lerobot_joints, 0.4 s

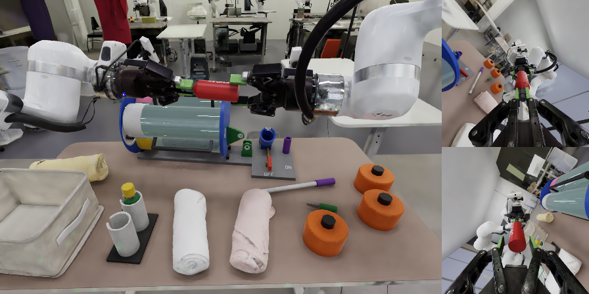R joints 58 -29 -34 -143 97 130 -62, 431 -65 359, 18 98 0, 44 -8 -90, 65. L joints -65 -5 52 -123 -86 95 59, 452 39 360, -20 -98 -4, -46 6 89, 17. Camera -94 -39 568, 82 1 -57, 0 -100 -2
{"right_j1.pos": 58.3, "right_j2.pos": -28.7, "right_j3.pos": -34.2, "right_j4.pos": -143.0, "right_j5.pos": 97.3, "right_j6.pos": 130.2, "right_j7.pos": -62.5, "right_grip.pos": 75, "left_j1.pos": -64.7, "left_j2.pos": -4.6, "left_j3.pos": 51.6, "left_j4.pos": -122.7, "left_j5.pos": -85.9, "left_j6.pos": 95.0, "left_j7.pos": 58.7, "left_grip.pos": 20}

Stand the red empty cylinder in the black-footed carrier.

{"right_j1.pos": 57.3, "right_j2.pos": -30.4, "right_j3.pos": -34.5, "right_j4.pos": -144.2, "right_j5.pos": 95.8, "right_j6.pos": 130.1, "right_j7.pos": -62.0, "right_grip.pos": 75, "left_j1.pos": -64.8, "left_j2.pos": -4.6, "left_j3.pos": 51.6, "left_j4.pos": -122.7, "left_j5.pos": -86.2, "left_j6.pos": 95.2, "left_j7.pos": 58.8, "left_grip.pos": 0}
